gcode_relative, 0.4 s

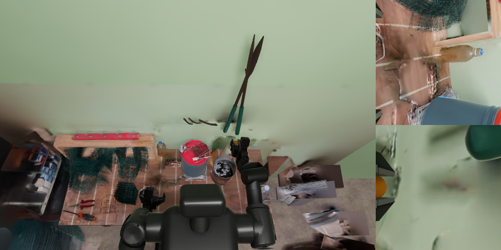R 527 -252 254, 88 3 -48, 0 -100 -8, 29. L 244 236 155, 78 -10 -61, -15 -99 -3, 107. Camera -96 45 1479, 52 0 -86, 1 -100 1

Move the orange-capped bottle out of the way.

T1 G91 G1 X-0.3 Y-33.3 Z25.9 A-0.1 B0.1 C-0.1 S0.0
